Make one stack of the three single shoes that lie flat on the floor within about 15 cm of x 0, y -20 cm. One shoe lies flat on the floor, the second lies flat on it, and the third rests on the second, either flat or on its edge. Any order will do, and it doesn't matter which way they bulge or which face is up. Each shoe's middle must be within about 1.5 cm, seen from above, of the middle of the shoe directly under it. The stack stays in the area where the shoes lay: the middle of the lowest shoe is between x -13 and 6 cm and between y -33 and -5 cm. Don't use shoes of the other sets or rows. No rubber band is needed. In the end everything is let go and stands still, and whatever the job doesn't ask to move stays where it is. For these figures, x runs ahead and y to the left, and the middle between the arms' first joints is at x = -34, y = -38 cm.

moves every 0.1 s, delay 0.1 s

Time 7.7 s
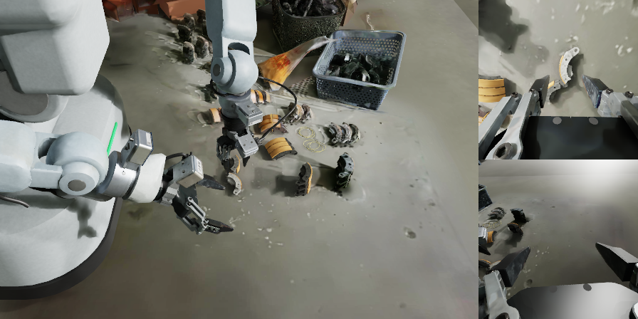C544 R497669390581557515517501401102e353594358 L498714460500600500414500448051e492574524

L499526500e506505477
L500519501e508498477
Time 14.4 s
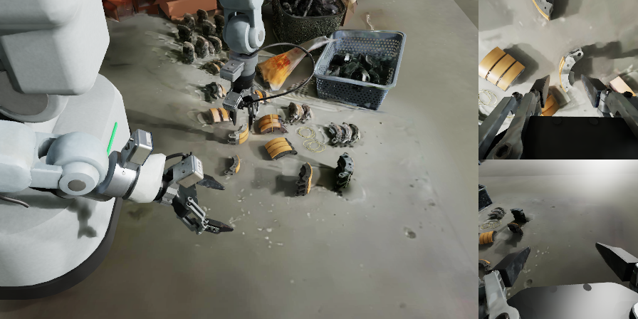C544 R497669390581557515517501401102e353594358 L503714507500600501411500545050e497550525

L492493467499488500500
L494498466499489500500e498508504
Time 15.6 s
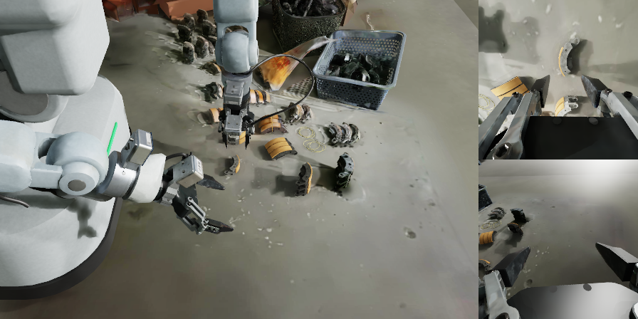C544 R497669390581557515517501401102e353594358 L498712480499600500400499510050e497557523

L499501494500498499500
L498501495500497500500
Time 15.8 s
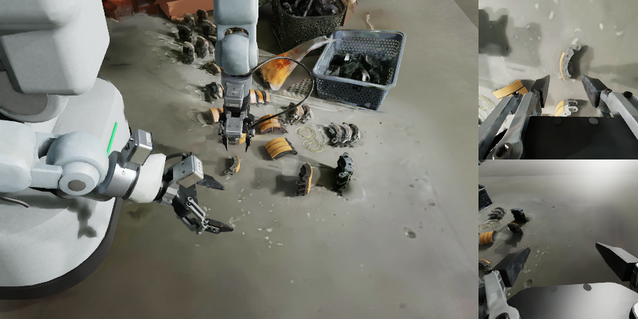C544 R497669390581557515517501401102e353594358 L499713479500600500400500507050e498557521

L497501495
L499501496
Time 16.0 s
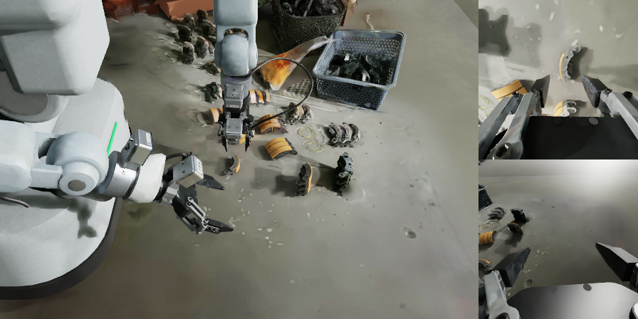C544 R497669390581557515517501401102e353594358 L498713478500600500400500506050e498557521

Le502499495
Le502498495
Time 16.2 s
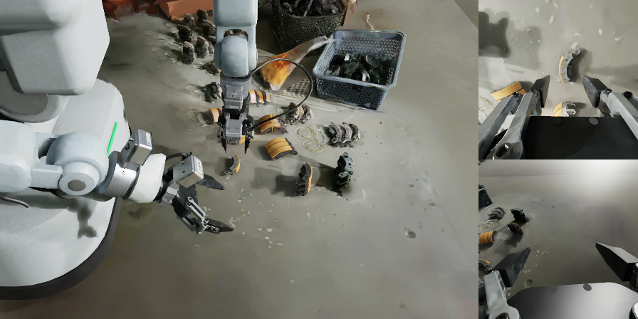C544 R497669390581557515517501401102e353594358 L498713477500600500400500505050e498557520

hold
L501500503
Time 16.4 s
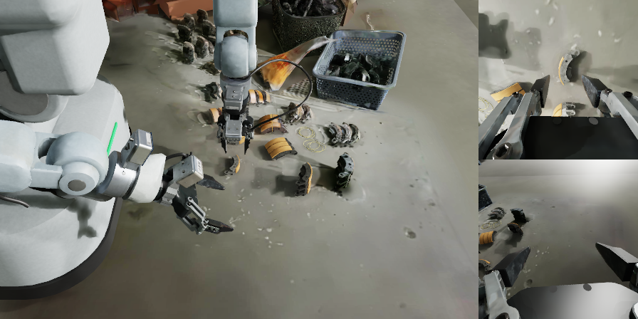C544 R497669390581557515517501401102e353594358 L498713477500600500400500505050e498557519

hold
hold
hold
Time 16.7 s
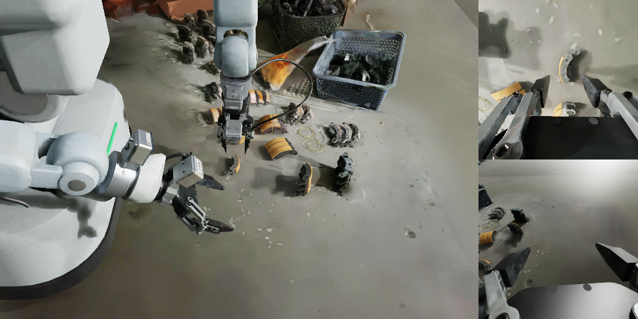C544 R497669390581557515517501401102e353594358 L498713477500600500400500505050e498557519

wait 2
L499511500500502500500
L498523499500505500500
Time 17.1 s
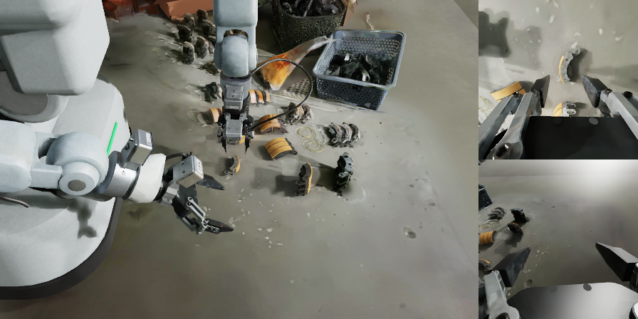C544 R497669390581557515517501401102e353594358 L498713477500600500400500506050e498558519

L496526500500505501500
L497523501501503501500
